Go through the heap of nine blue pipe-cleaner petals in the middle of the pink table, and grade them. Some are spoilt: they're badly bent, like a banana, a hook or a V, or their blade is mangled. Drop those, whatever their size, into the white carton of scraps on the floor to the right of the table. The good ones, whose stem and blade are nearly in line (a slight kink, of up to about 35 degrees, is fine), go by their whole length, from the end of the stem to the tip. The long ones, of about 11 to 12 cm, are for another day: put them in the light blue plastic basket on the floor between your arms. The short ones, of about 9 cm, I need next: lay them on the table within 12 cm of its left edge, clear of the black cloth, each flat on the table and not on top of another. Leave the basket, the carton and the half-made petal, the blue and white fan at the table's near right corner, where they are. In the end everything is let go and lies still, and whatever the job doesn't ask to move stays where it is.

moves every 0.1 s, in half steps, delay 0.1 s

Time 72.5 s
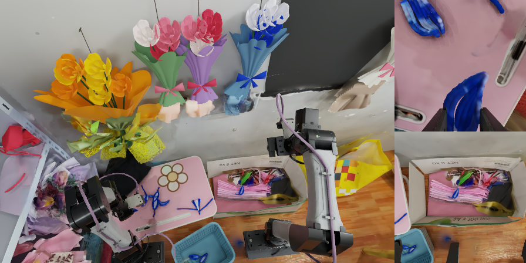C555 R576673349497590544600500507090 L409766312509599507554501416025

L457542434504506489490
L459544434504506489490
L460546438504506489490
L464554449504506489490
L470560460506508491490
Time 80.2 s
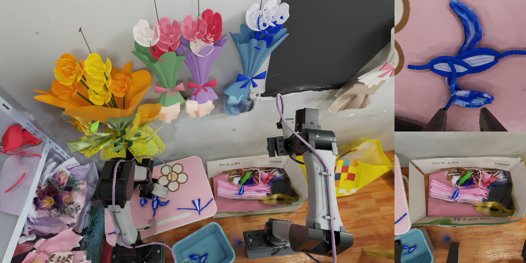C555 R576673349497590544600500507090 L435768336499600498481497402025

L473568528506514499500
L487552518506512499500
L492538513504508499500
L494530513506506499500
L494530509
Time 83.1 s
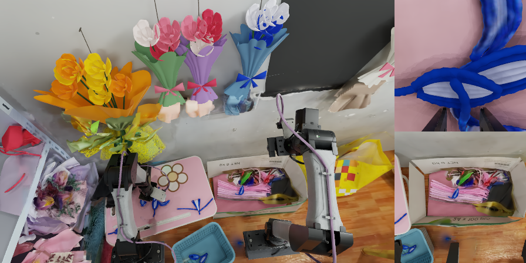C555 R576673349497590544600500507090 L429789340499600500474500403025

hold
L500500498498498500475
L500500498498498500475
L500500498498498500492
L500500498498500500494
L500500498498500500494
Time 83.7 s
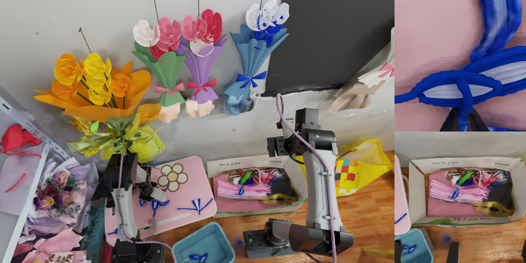C555 R576673349497590544600500507090 L429789340500600500474500403007

L500500498500500500494
L500494498
L500486500
L500456500
L502428498
L510396504
L518380511
L543372509
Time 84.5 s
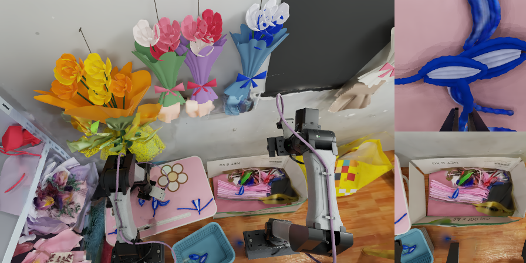C555 R576673349497590544600500507090 L429779340500600499474499403007

L565368499
L566388493
L553406497
L527442497496492501494
L511466496498494502494
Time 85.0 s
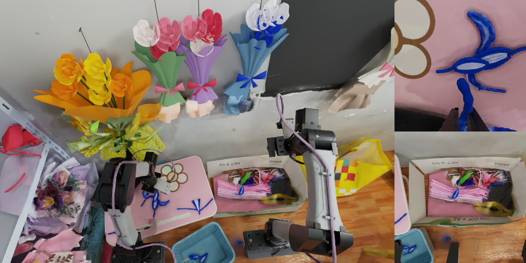C555 R576673349497590544600500507090 L440760341500600500471500404007

L502478500
L501482506
L502482513506498501494
L502482514508498499494
L502482514508498499494
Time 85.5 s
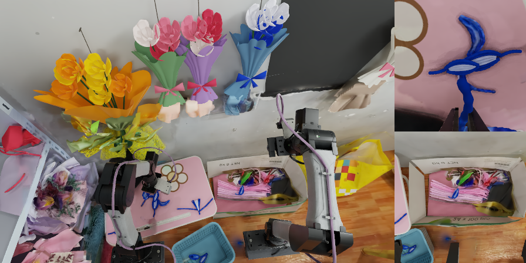C555 R576673349497590544600500507090 L440758339500600496474496404006

L500484514508500499494
L501492508
L499500504
hold
hold
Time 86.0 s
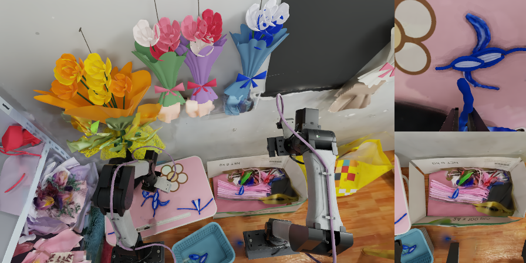C555 R576673349497590544600500507090 L440756341500600499475499403006

hold
hold
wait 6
L506504503
L519508521502500500494
L540514550506500499494
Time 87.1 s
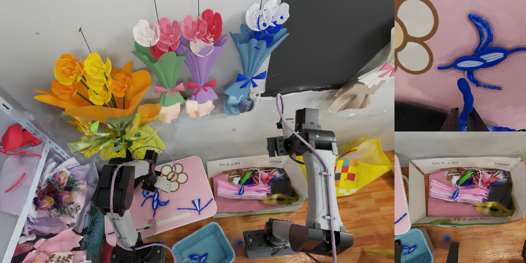C555 R576673349497590544600500507090 L441756341500600500475500403006

L569524581511498498494
L600534605515496496494
L628544616519494493494
L656554616522492490494
L682564611523490484494
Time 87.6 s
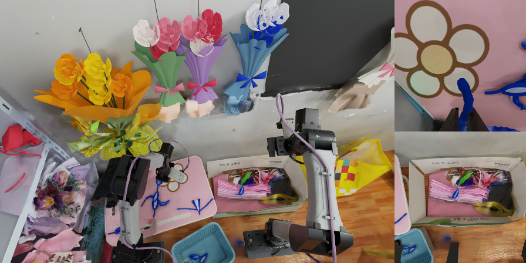C555 R576673349497590544600500507090 L459761358502600509470509405006

L705574596524488480494
L722582575523488475494
L735586551521488471494
L740590523518488469494
L732590497514488466494
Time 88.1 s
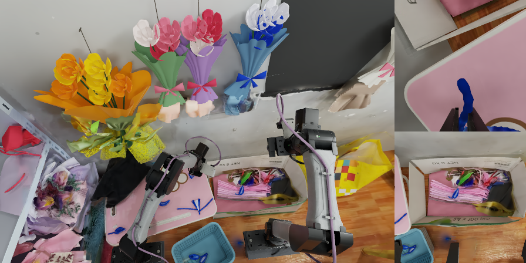C555 R576673349497590544600500507090 L503776373514596522470526408006

L716586474510488465494
L694580458506488465494
L667572450504488466494
L637562449501488470494
L603546459500490474494
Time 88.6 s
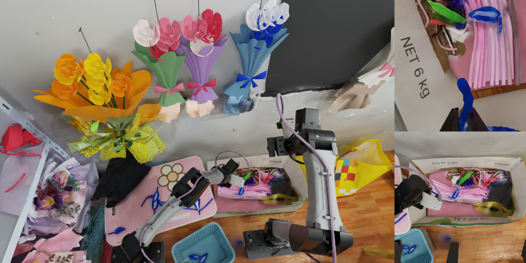C555 R576673349497590544600500507090 L543793364531591528475536410006

L569528477499490480494
L539514495501490484494
L519506509502490488494
L510506512502492490494
L506508511501494492494
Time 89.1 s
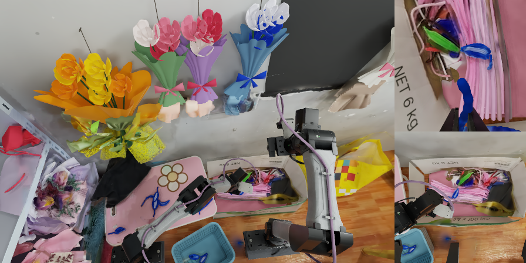C555 R576673349497590544600500507090 L554797358537588528480537409006

L507508509501496494494
L505508509501496494494
L505508507501496494494
L501506506
L499504504
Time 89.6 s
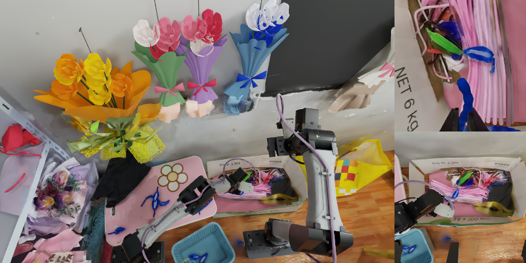C555 R576673349497590544600500507090 L555797359539587529482538409006

L499502504
hold
hold
hold
L500500498500502502518
L500500500500500502518
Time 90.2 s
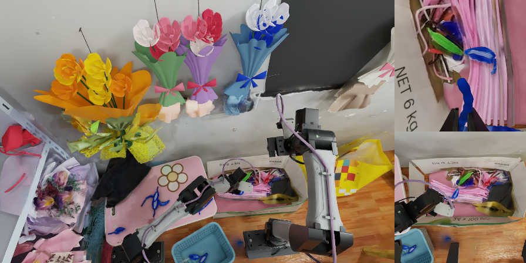C555 R576673349497590544600500507090 L555798359540587529483538409007

L500500498500500502515
L497502495
L495504495
L495504495
L495504495
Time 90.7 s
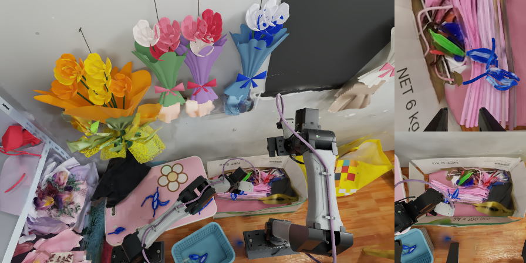C555 R576673349497590544600500507090 L555797360540587530484539409023

L496502497
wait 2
L491498505500498500500
L468490519496488501500
L430478541489474502500
L386456570483456503500
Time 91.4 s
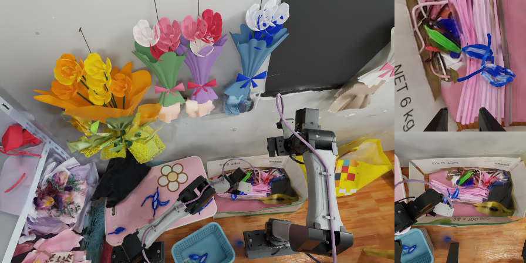C555 R576673349497590544600500507090 L552800359537589528484536408023

L352420594482438501500
L331382607482424497500
L311364597483414495500
L289368569479406494500
L267382533474402498500
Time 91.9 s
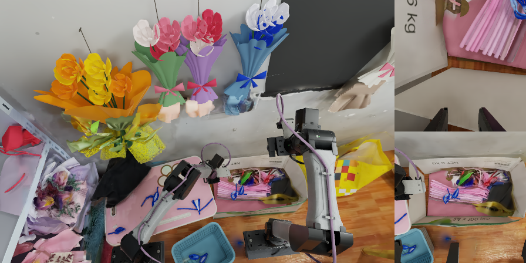C555 R576673349497590544600500507090 L515792372520595525524520405023

L256396492472398499500
L262402457469396501500
L279406429471398501500
L304410411476402500500
L329420397478410500500
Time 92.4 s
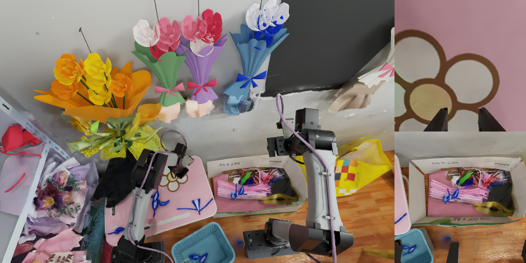C555 R576673349497590544600500507090 L465776367505599513579504439023

L360432395480418501500
L391444402484430501500
L425454418486446502500
L453464441491462503500
L479472470496478501500
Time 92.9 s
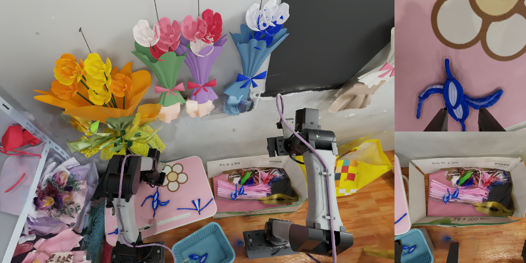C555 R576673349497590544600500507090 L439767348501600502598500482023

L491478484500490502500
L495480493
L495482493
L495480495
L497480495
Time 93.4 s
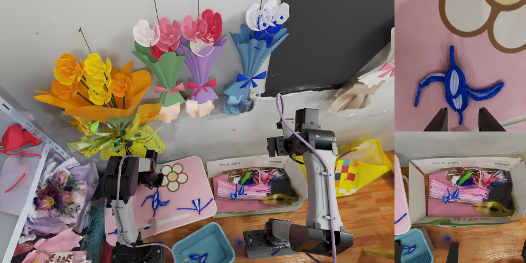C555 R576673349497590544600500507090 L438766346501600500599499488023

L496482497
L496490499
L497498495
L497502495
L496502497
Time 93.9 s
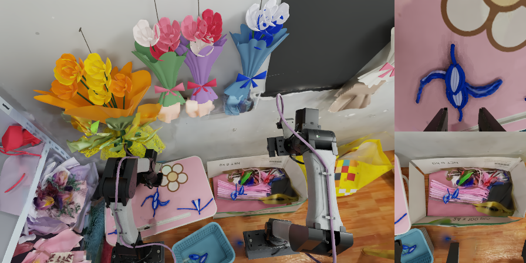C555 R576673349497590544600500507090 L438763346501600501599500488023

hold
hold
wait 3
L496530510500496500500
L491558519500492500500
L488584524500488500500
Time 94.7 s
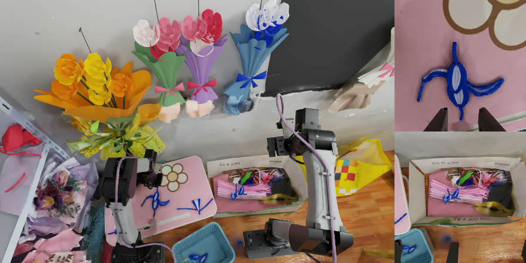C555 R576673349497590544600500507090 L437764346500600501599500489023

L489594527500488498500
L493566527504490499500
L499554528508494499500
L501550527508498499500
L503554521506500499500
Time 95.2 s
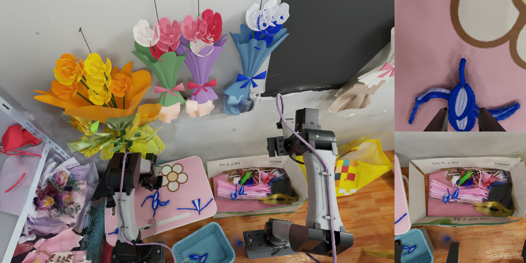C555 R576673349497590544600500507090 L435777347500600499600500495023

L502542513
L502526511
L502522513
L502530511
L503536507
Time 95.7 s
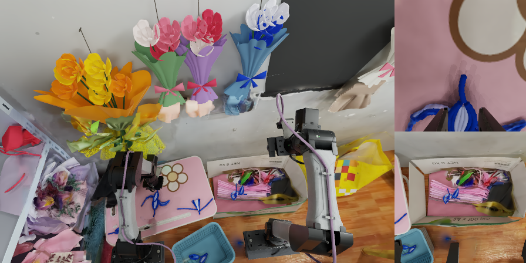C555 R576673349497590544600500507090 L435782348500600500600500495023

L502538502
L504534503
L503530505
L503530507
L503528505
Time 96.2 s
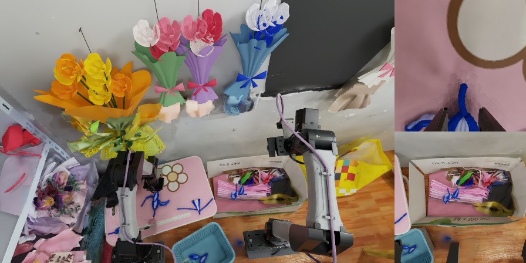C555 R576673349497590544600500507090 L435786348500600500600500495023

L503528505
L502528502
L502524502
L502520502
L503518505
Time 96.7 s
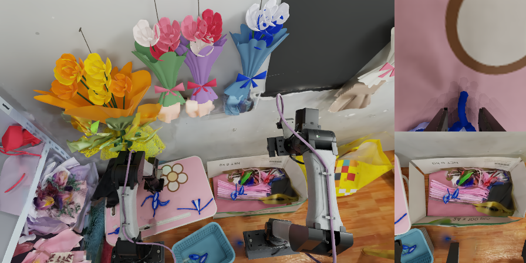C555 R576673349497590544600500507090 L435788348500600501600500495023

L501516504
L502516502
L502514500
L502508498
hold
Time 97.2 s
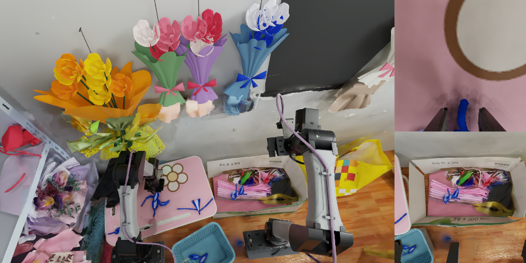C555 R576673349497590544600500507090 L435790348500600501600500495023

hold
hold
hold
hold
hold
L502500498500500500476
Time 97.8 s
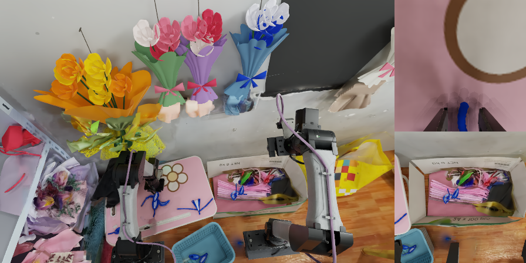C555 R576673349497590544600500507090 L435790349500600501600500495023

L502500498500500500476
L502500498500500500492
L500500498498500500495
L500500498498500500495
L500500498500500500495
L500494498
L501486496
L499456496
L499428496
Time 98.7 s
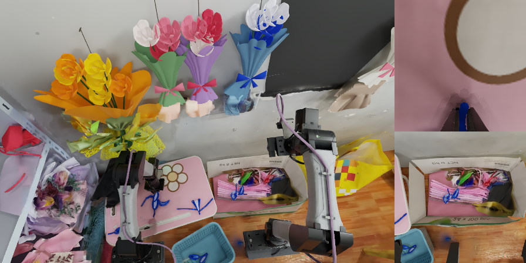C555 R576673349497590544600500507090 L435790349500600501600500495006

L495396495
L490376498
L473364481
L459358458
L454378449494500499495
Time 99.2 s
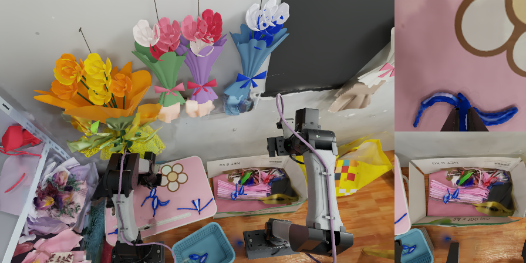C555 R576673349497590544600500507090 L434771349500600504600500496006

L461400453492502499495
L480444462492504499495
L492474466490506498495
L498488475492504499495
L499488484
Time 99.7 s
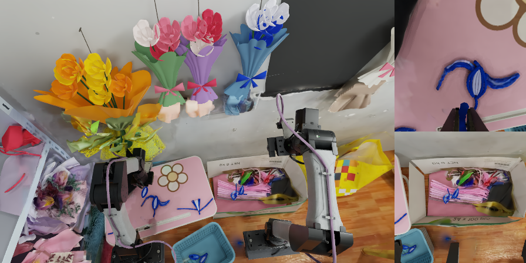C555 R576673349497590544600500507090 L428757344500600502600500497006

L498488489
L497488493
L499488496
L498490498
L500492500
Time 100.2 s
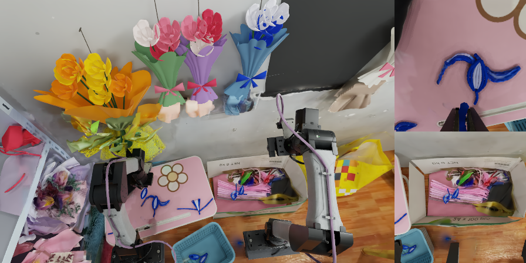C555 R576673349497590544600500507090 L427757343500600500600500496006

hold
hold
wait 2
L479512482502512500495
L457522466502524500495
L439532453502534500495
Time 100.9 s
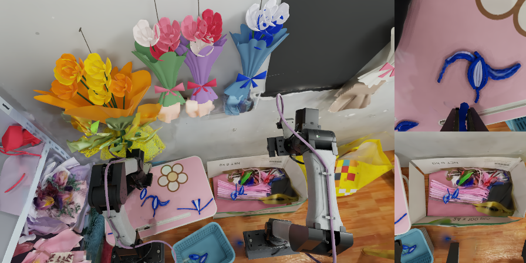C555 R576673349497590544600500507090 L426757340501600499600499494006

L436532460504540501495
L436532469508546501495
L436532473510548502495
L434532470510550504495
L434534470510550504495
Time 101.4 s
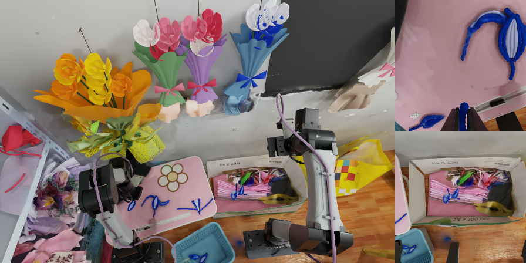C555 R576673349497590544600500507090 L413763328502600497597497475006

L432538468508552503495
L433540466506552503495
L434546460504552503495
L437550455502552502495
L441558455500554502495
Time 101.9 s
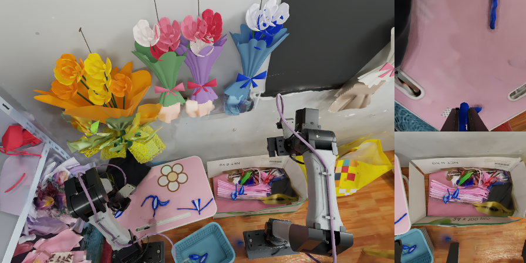C555 R576673349497590544600500507090 L401768320501600500589499454006

L444562460500556502495
L464550475500544502495
L474552485502532502495
L481552493502522502495
L485554493500514502495
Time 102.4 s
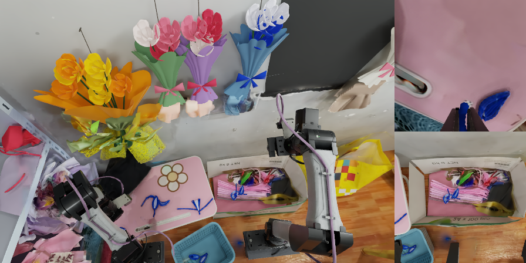C555 R576673349497590544600500507090 L391777312501600500575499433006

L487552494500508502495
L487544504501506504495
L487540506
L491536505
L491534503
